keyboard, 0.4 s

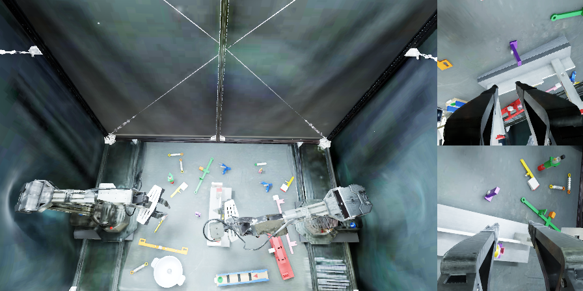R 16 1033 204, -61 73 32, -16 -51 85, 30. L -191 1073 230, 45 89 1, 40 -22 89, 18. Camera 1244, 2 89 45, 100 -2 0

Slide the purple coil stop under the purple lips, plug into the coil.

R> a35 f24 w15 k9 e13 j4 x1
